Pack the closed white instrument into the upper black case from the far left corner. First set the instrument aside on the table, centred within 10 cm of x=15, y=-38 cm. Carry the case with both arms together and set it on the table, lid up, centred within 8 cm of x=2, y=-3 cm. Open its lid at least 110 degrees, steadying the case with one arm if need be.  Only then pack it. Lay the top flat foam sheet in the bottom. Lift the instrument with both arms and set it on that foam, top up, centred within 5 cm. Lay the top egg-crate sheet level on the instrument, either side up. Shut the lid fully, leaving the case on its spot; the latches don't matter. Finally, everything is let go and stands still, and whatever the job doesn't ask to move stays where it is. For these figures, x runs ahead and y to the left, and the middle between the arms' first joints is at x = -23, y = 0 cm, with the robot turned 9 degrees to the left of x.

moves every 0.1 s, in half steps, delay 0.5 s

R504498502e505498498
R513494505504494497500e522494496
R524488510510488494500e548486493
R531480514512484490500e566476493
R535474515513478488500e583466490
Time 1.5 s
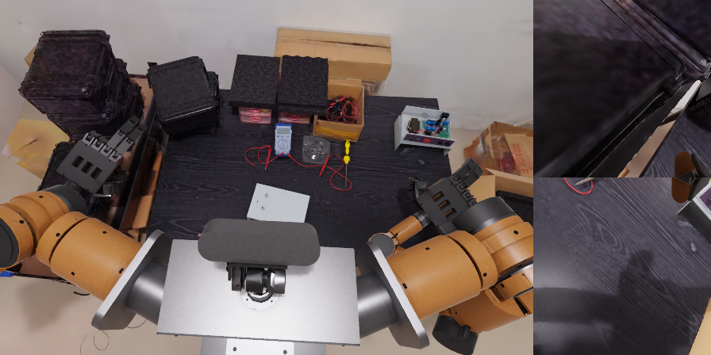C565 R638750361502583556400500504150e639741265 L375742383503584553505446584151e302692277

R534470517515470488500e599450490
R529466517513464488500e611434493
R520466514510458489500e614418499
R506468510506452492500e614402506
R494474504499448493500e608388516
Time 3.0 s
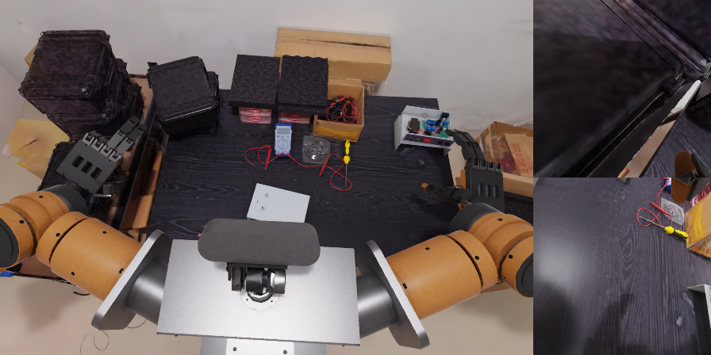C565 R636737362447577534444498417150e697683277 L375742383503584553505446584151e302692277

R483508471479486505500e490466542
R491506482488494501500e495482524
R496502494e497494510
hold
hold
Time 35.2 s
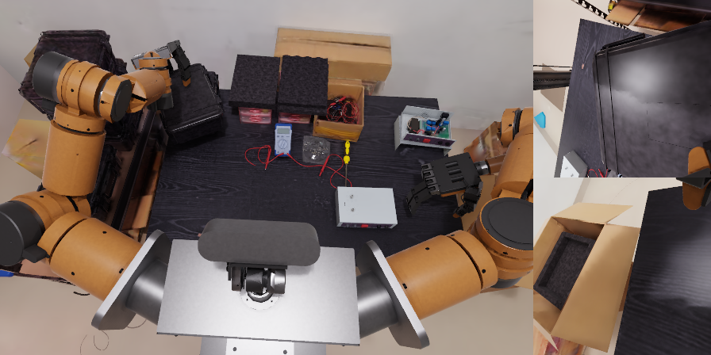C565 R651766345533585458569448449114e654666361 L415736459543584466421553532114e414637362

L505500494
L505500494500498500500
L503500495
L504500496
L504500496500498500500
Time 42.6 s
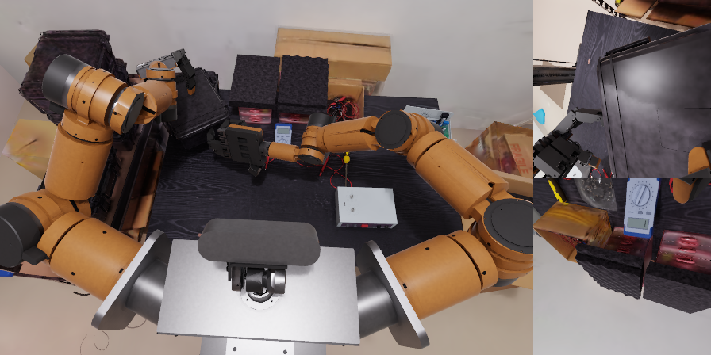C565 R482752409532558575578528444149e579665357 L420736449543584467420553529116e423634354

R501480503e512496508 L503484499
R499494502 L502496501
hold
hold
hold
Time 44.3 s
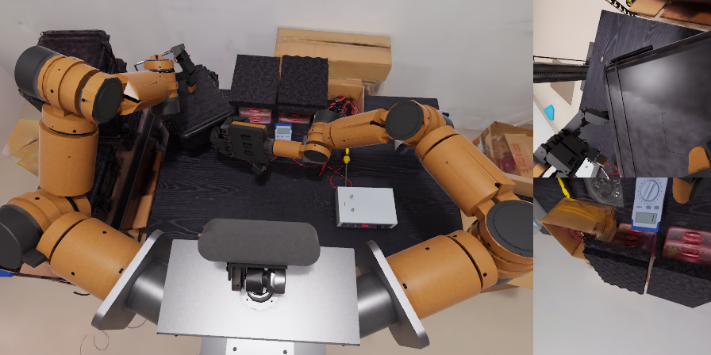C565 R485746407532558575579528445149e584659360 L423728445546581463421556525115e414625354

R525496490498498499500 L519496480496498496500
R525498490 L519496480496498496500
R521496495500498500500 L514496485
R520496492498496499500 L516496486496500498500
R523496489 L518496482495500497500
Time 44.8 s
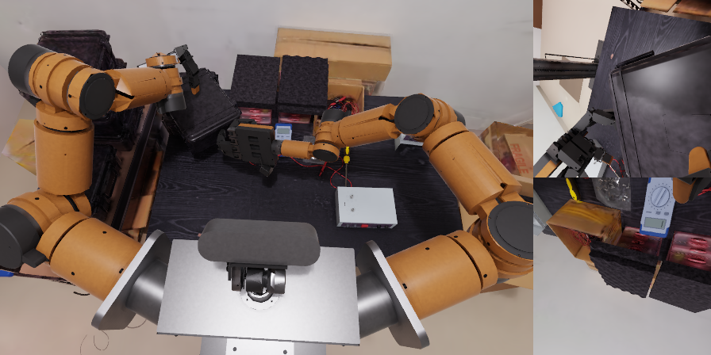C565 R491745404531559574580526446149e589655362 L427727441548578460422559521116e411623354

R525496490498498499500 L519498480496498496500
R525498490 L519498480497498496500
R525496490498498499500 L519496480496500498500
R524496492 L518496482495500497500
R524496492498498499500 L518496482
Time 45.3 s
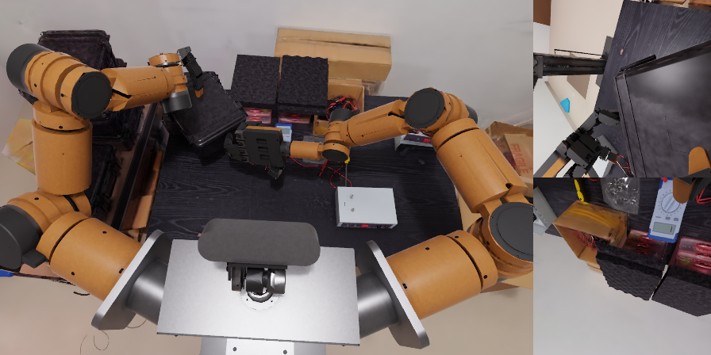C565 R497745401529561574582524448149e594652363 L431726436551575458423562517116e409622354

R523498489 L519498480497498496500
R525496490498496499500 L519498480497498496500
R525496490 L519498480497498496500
R524496492500498500500 L519498480496498498500
R525498490498498499500 L519496480496500498500
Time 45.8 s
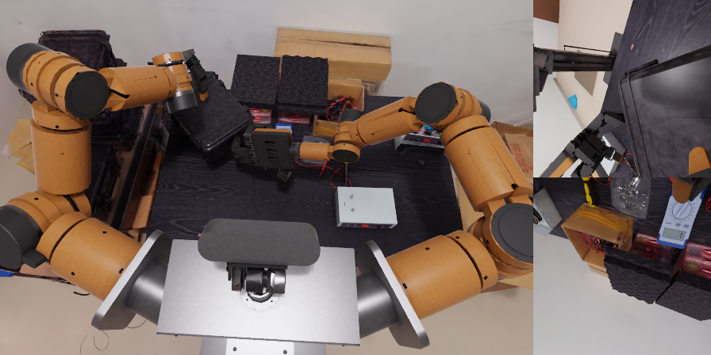C565 R504744398528562573583522449148e599649364 L436725430554572456425564513116e409621353

R525498490 L518498482497500496500
R523498489498498499500 L516498481497498496500
R523498489498496499500 L517500479496498498500
R522498491498496499500 L519500480496498498500
R523500489 L519500480497498496500
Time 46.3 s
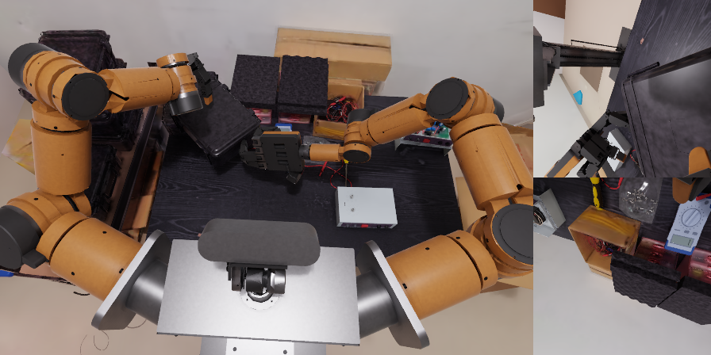C565 R510744394527563573585521451148e604646365 L440724425556569455426567509116e409620351

R525498490499498497500 L520500479497500496500
R525500490 L518500478496500498500
R521498490498498499500 L516500481496498498500
R522500488 L516502481497498496500
R522500491498496499500 L517504479
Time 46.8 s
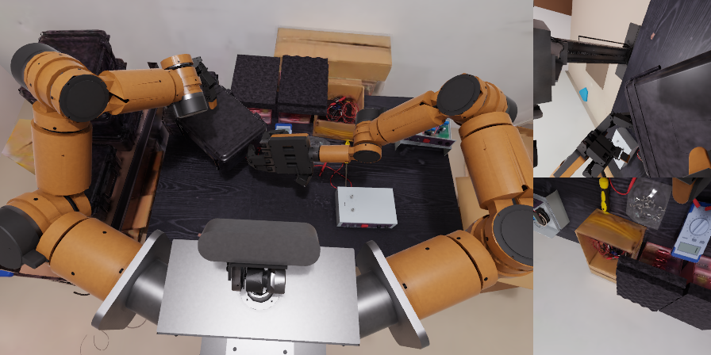C565 R517744391525564572586519453148e610644365 L445724419559566453427568505116e410619350

R523504489 L517504479497498496500
R522502491500498500500 L517504479
R522502488498498499500 L517504479497498496500
R522502488498496499500 L515502479
R521502490 L513502482496500498500
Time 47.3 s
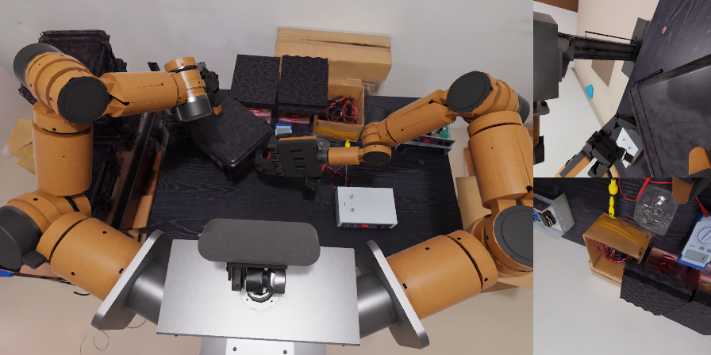C565 R523744388525565572588516455148e614642365 L449724413561563452429570501116e410619349

R520502492498498499500 L513504482496498498500
R519504489497498496500 L515506479497498496500
R521504490499498497500 L515506479497498496500
R521504490498496499500 L515506479
R521504490 L515508479499498497500
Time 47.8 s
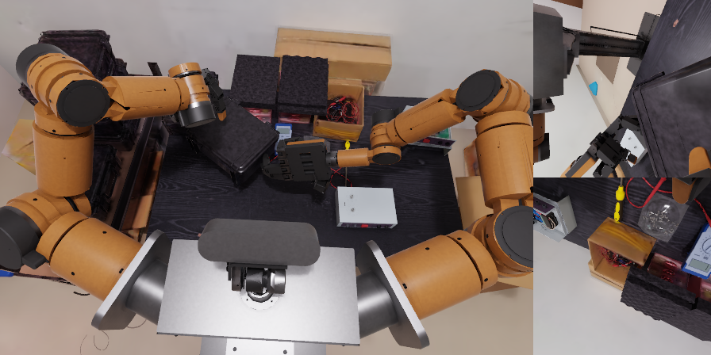C565 R529745384523566571589515457148e619641365 L453725407564560452430572497116e412618347

R519504489498498499500 L515506479497498496500
R516504490 L513504484
R515504492498498499500 L513506484499498497500
R517508488498496499500 L513508479497498496500
R519508489 L513510479
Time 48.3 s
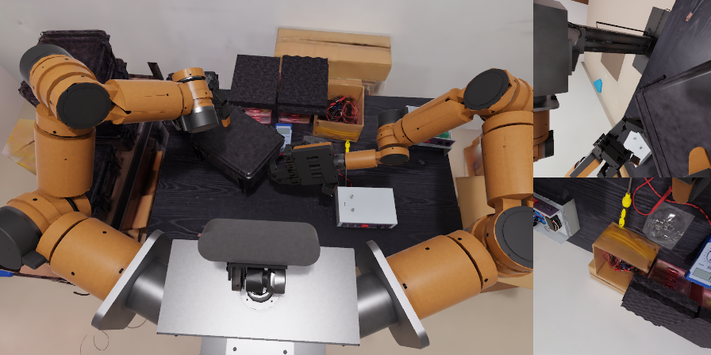C565 R534747381522567571591513459148e622640364 L457726401566557452432573493116e413618345

R519508489499498497500 L514510480497498496500
R519508489497498496500 L513508478e498502504
R516506490498496499500 L513508478497498496500
R513504493 L511508483
R513506493498498499500 L510510485498498499500
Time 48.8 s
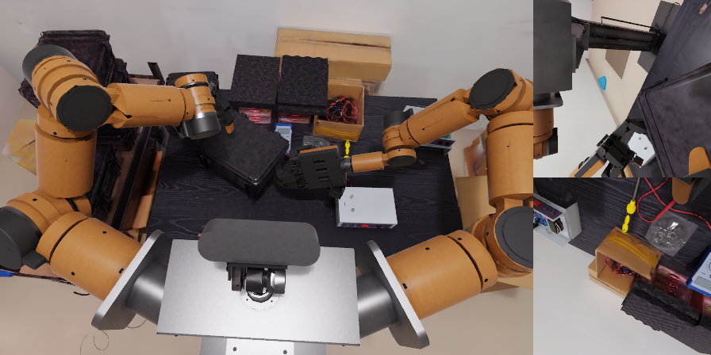C565 R539749378521568570592511461148e625640364 L460728395569554451434574490116e414617344

R514510489 L512512481498498499500
R516510490499498497500 L513512479497498496500
R517510488 L513512479
R516508490498496499500 L511512479499498497500
R517510488 L512510477497498496500
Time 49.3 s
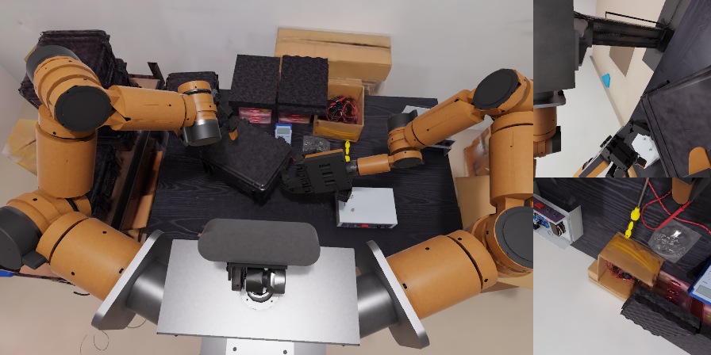C565 R544751375521569569593509464148e628640364 L463730390571551451436575486116e414617344

R510506494 L509508487e495502506
R511506492498498499500e494496499 L509508487499498497500e496502507
R513508491e495496497 L511512479
R513510491499496497500 L513512479497498496500
R514512489 L513512479
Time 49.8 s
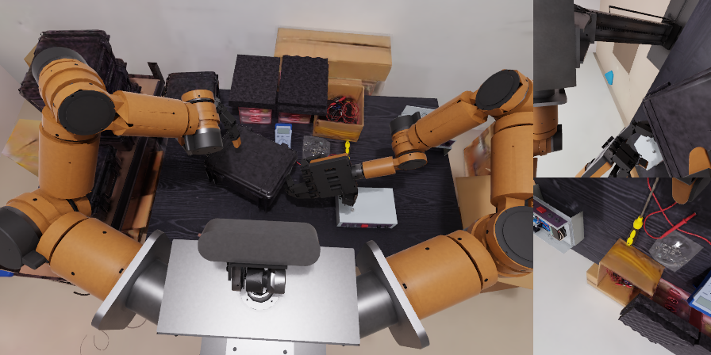C565 R548754372520570568594506466148e629640364 L466733384573549452438576483115e415618342

R515510492499498497500 L513514479497498496500
R516510490496498498500 L513512479
R513508491498496499500 L511512479499498497500
R513510491 L513512479497498496500e498504508
R513510491499498497500 L513512479e496506512
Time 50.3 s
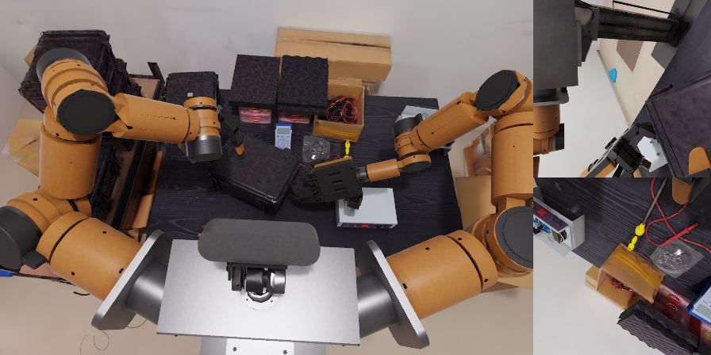C565 R552756369520571568595505468148e629640364 L469735378575546452440577480115e416618342

R516510490497496496500 L512514477497498496500
R515510492 L513512479
R510508494 L510510485499498497500
R511508492498498499500 L511510483497498496500
R513508491496496498500 L513512479497498496500
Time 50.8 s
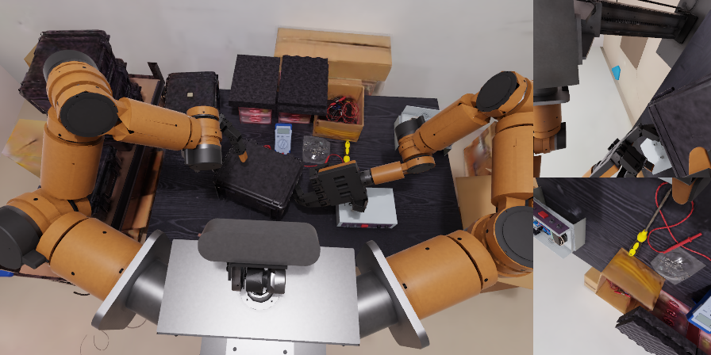C565 R556759367519571567595502470148e630641364 L472738372577543453442578477116e417619342

R514510494 L513514479497498496500
R514510494499498497500 L513512479497498496500e499508511
R515510492499496497500e491498500 L514512480497496496500e498508513
R508504497 L509508487
R510506498498498499500 L508508488
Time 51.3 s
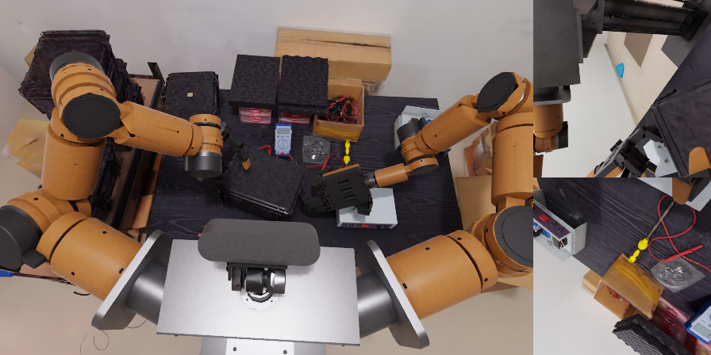C565 R560762364519573566596500473148e631642364 L475741367579540454444579473115e418620342

R513508496499498497500 L513512482499498497500
R514508494499496497500 L515512479498498495500e501508507
R514508494496496498500 L513512479498498495500e498508513
R513508497 L511510483497498496500
R512508499499496497500 L513510484497498496500
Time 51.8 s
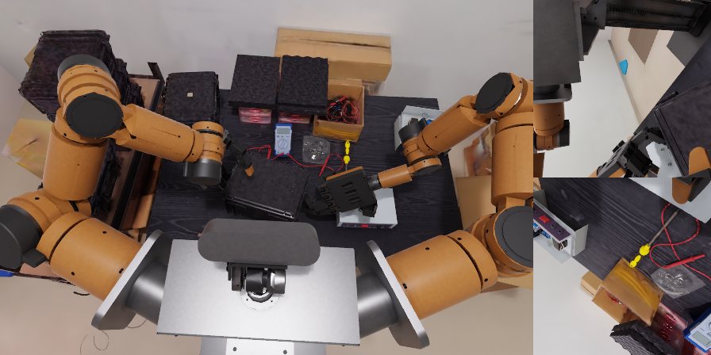C565 R563764362518573566597498475148e630642364 L477744362581538455447579470115e418622343

R515508501 L516512481496496496500
R516508504499496497500 L516514481496496496500
R515508501497496496500 L515512483498496495500
R513508500499496497500 L515512483498496495500
R515510501499496497500 L515514483e508512502
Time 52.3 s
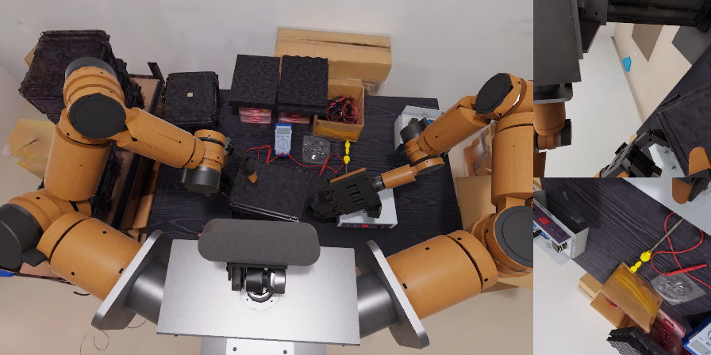C565 R567767361518574565597495478148e630643364 L481746357583534456450580467115e419624344

R513510502499496497500 L514514485497498496500
R505512503 L509514491
R500516500 L503516499
R498514499 L502516501
R498510499 L502514501
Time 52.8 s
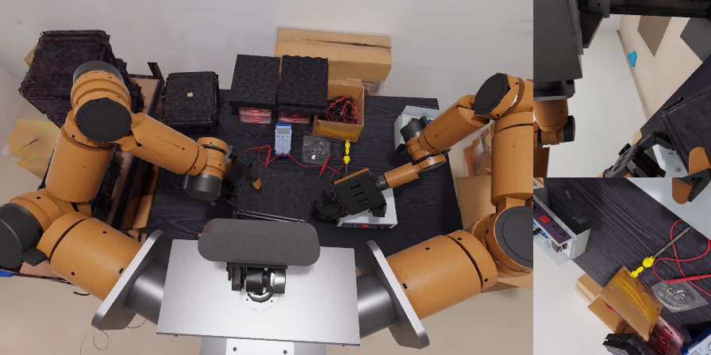C565 R572769361518574564598492482148e629643364 L484749352586530459454581463115e422626343

R500506500 L497510501
R500504500 L492506503
R503502499 L484502505
R505500498 L477500506
L484500505
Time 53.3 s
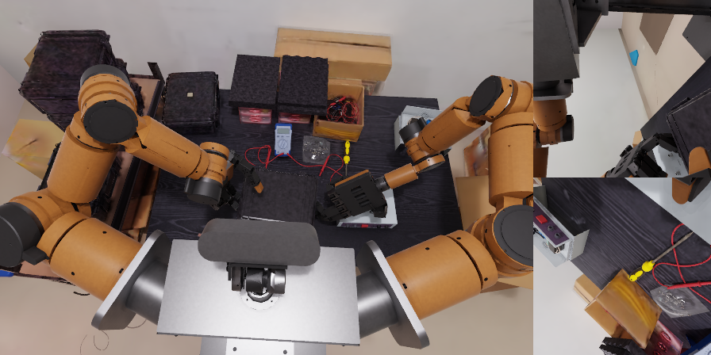C565 R573773361518574564598491483148e628646365 L486753350587528459455581461115e423628344

R503500499 L484502505
R504500500 L478502504e499488488
R514500498 L477498511506500505500e507486477
R524500497 L481494515510500512500
R527500496 L485494512510502512500
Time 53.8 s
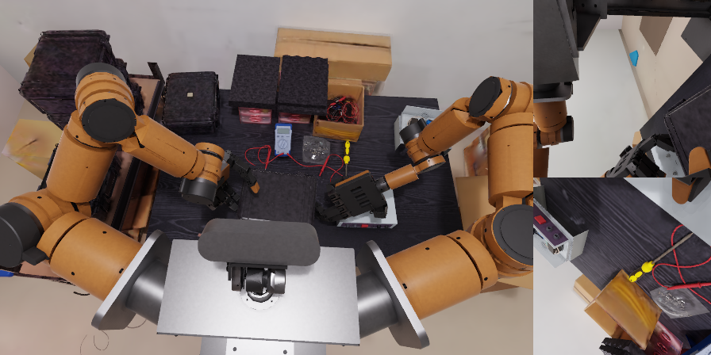C565 R573773361518574565598491483149e629646366 L482754351587528459455581461114e423627344

R518492500 L493486514508504506500
R510484503 L499478515
R507482504 L501476516502502501500
R507482504 L501476516502504501500
R507482504 L502476514
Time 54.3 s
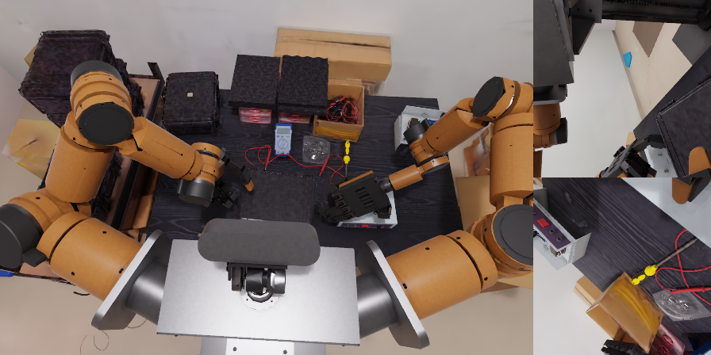C565 R577773361518574565598491483150e631646365 L477753353585535460451580465114e423625341

R507482504 L501476516502502501500
R507482504 L501476516502504501500
R507482504 L501478516
R507480504 L501478516502502501500
R506478505 L501476516504504502500
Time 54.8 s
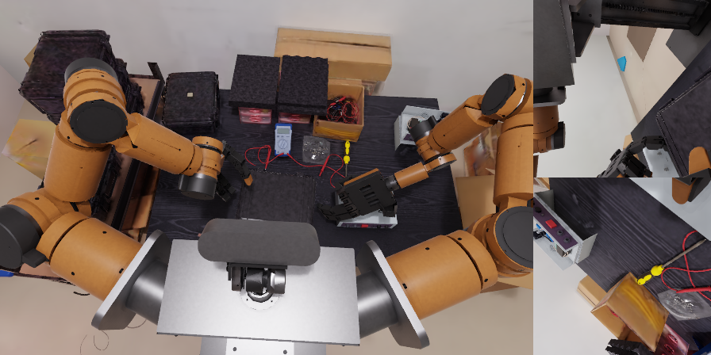C565 R580770361518574564598491483150e633642363 L476748356582538458447579469114e421622341

R504476506e495476488 L501476516e480496517
R504476504e493476487 L501476516502502501500e478498521
R504478504 L500478513502504501500
R504478506 L500478513
R504476504 L502476514502504501500
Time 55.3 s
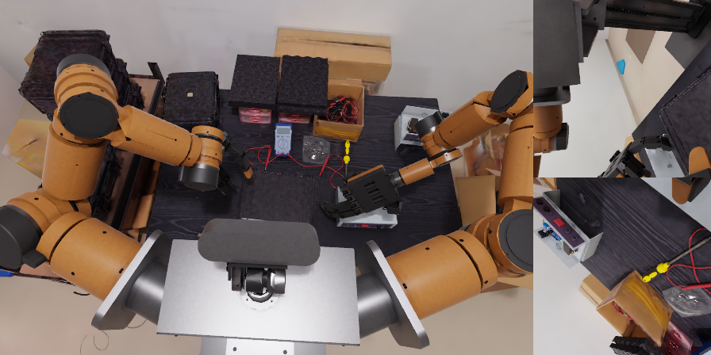C565 R582765362518574564598491483150e635637361 L476741360580540456445579471114e417620342

R503486504 L502486510
R501496503 L502498505
hold
hold
hold
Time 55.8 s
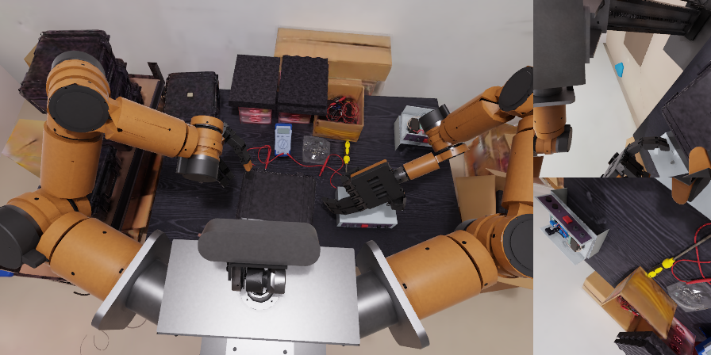C565 R583758363518574564598491483150e634631358 L476734363578542454443578474114e413619344

R502502501496506500500e502502501
R504506502481526502500e508506502
R502510505467550503500e518512505
R503512508456568507500e527518505
R499510511450578511500e531522505
R495506518448582514500e532522503
R495500524450578520500e530522502
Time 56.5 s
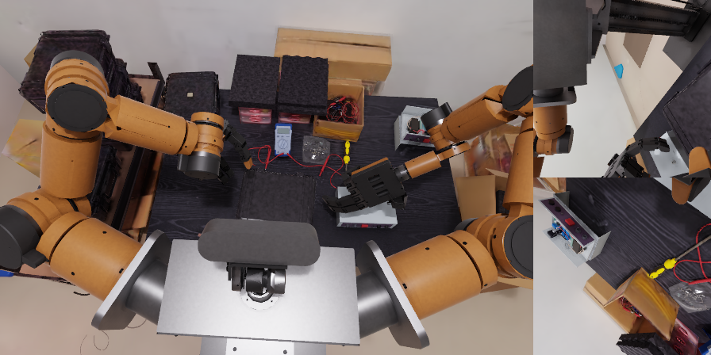C565 R583758363521577560597490478150e635630357 L476733364578542454443578475114e413619345

R495496529456568520500e529518501
R497496528468554515500e522514500
R499496520482532509500e513508500
R501498507494512504500e504504500
hold
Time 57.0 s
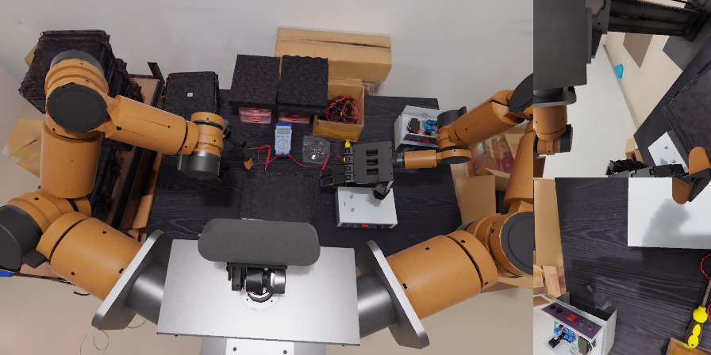C565 R583760367533594498564476427150e642635358 L476733364578542454443578475114e413619345

hold
hold
hold
R500502500e499502502
R499506502497500501500e494504504
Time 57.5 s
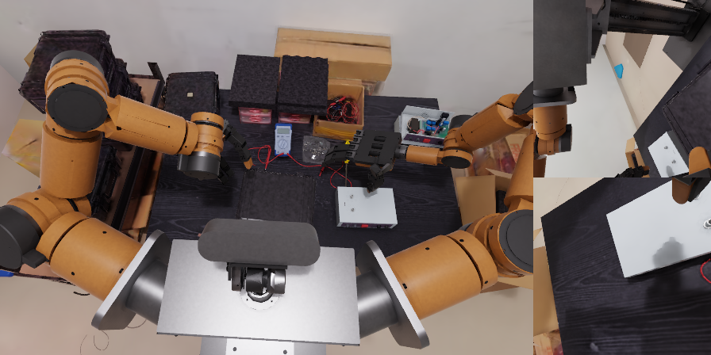C565 R582759371518594470540465415150e646638358 L476733364578542454443578475114e413619345

R499510502492502503500e489508508
R501514503490502502500e484510510
R500516504488502501500e481512511
R498520504483502503500e478516513
R497522505481502502500e472520515
R495522506481502502500e470522516
R491520504479504503500e468524515
R489520504476504503500e465528516
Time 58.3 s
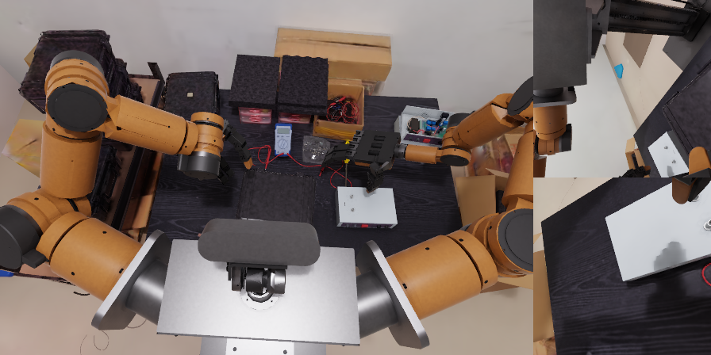C565 R582761372516592463539460417150e643639360 L476733364578542454443578475114e413619345

R487520504476504503500e463530515
R484518505476504503500e461532514
R480516504476504503500e462534512
R476514503474504503500e463534511
R474510503474502503500e462534510
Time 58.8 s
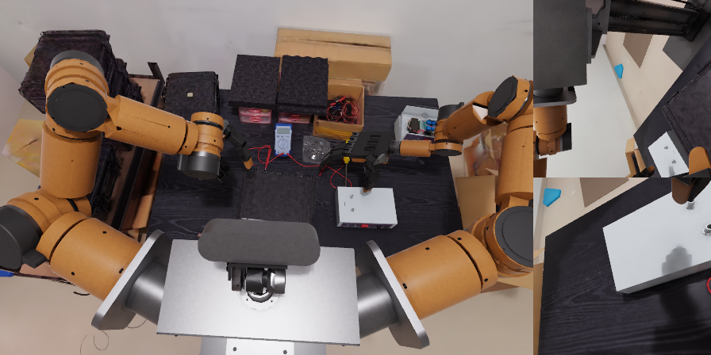C565 R580766373511583445538445425150e636645364 L476733364578542454443578475114e413619345

R472508502476502503500e463534506
R470508501475504501500e466534505
R469506500477504502500e469532504
R467504499479502503500e470530503
R470502498479502501500e472528502
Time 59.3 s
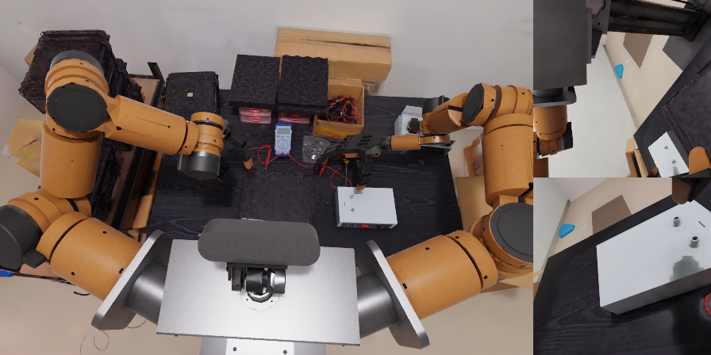C565 R575769374505566425537429440150e626653367 L476733364578542454443578475114e413619345

R471500499482502500500e476524499
R476500499487502500500e480520499
R480500499488502501500e485518499
R485500499491502500500e489514499
R492502498e494508499
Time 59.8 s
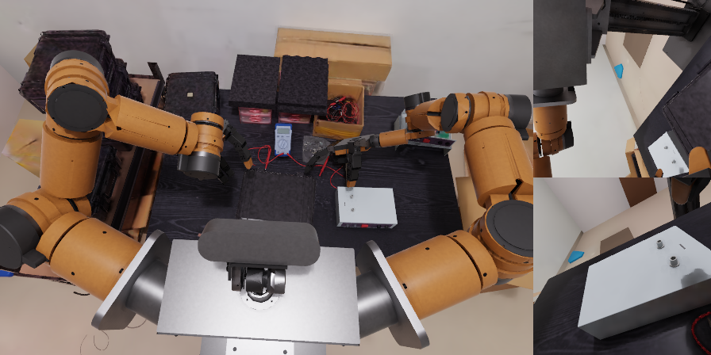C565 R566770374500547412536418456150e618662368 L476733364578542454443578475114e413619345

R496500498e498504499
hold
hold
hold
hold
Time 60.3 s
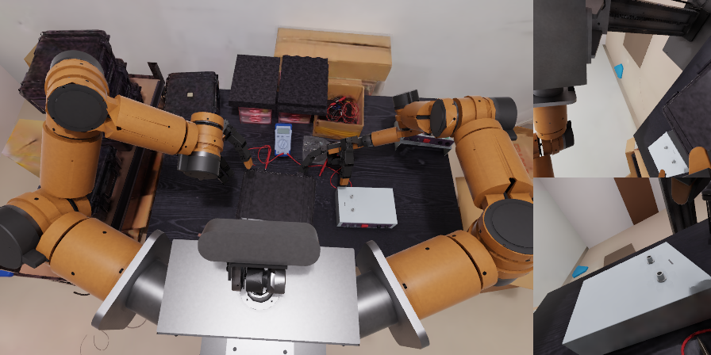C565 R561770374498537407536413465150e613666368 L476733364578542454443578475114e413619345

L502500505e500500500
L507498517504502497500e498502504
L512496533509504496500e495504509
L519494547512506495500e495508513
L525492562515508492500e496512516
L527490574518508491500e495514520
L527488585521510490500e495518524
L527488592522512491500e494520526
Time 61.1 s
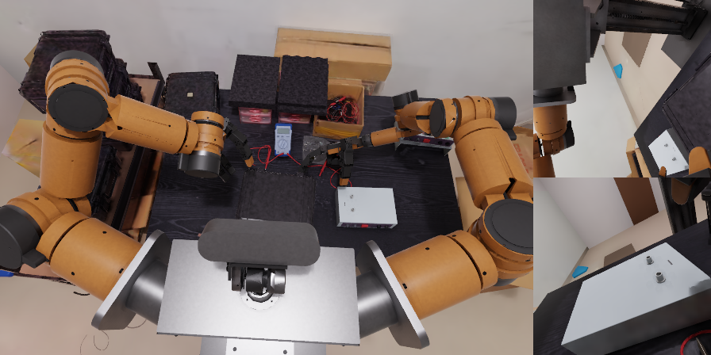C565 R561770374498537407535413465150e613666368 L478733367578542454444580478114e413619345

L527486597526514493500e495524529
L527486598528516494500e492526529
L522486598527518496500e491528531
L518488598527518496500e488530532
L513490594528520498500e488532532
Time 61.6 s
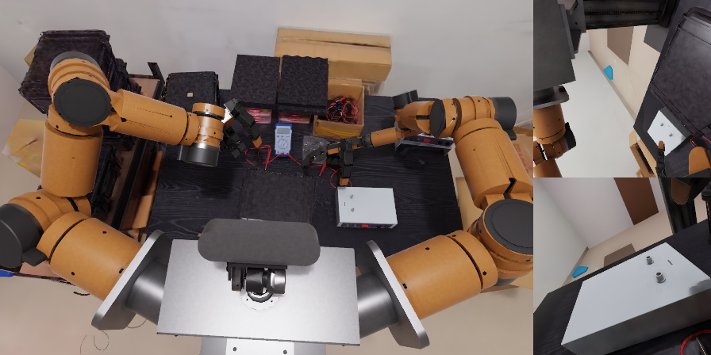C565 R561770374498537407535413465150e613666368 L485730387577544454449586497114e411623350

L508494587528520503500e489532530
L503500582525520504500e487534529
L499506573524522505500e486534529
L492514565525522508500e486532527
L488520559522522509500e486532524
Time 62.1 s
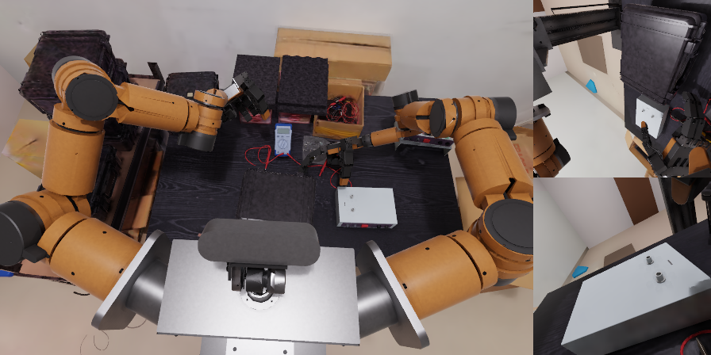C565 R561770374498537407535413465150e613666368 L491726414572552454456585528114e409630358

L484524550519522512500e487532522
L481528542518520513500e487532521
L478532536515518514500e488530519
L477534529512518515500e487528516
L477534524511516514500e488524514
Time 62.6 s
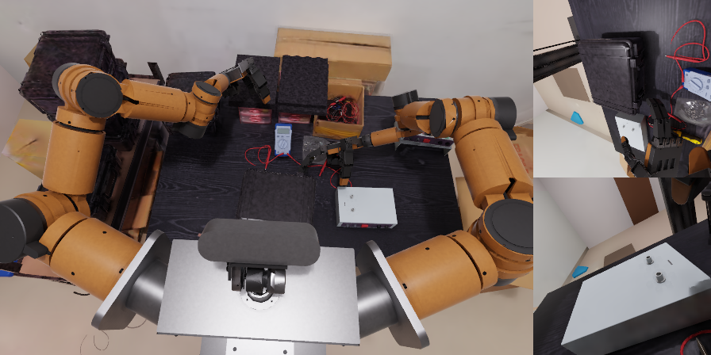C565 R561770374498537407535413465150e613666368 L492726434559567455461572557114e406639366

L479530519510512512500e490520511
L482526513506510510500e491516509
L485520508503508508500e495512506
L490512506503504504500e496506503
L496504503e499502502
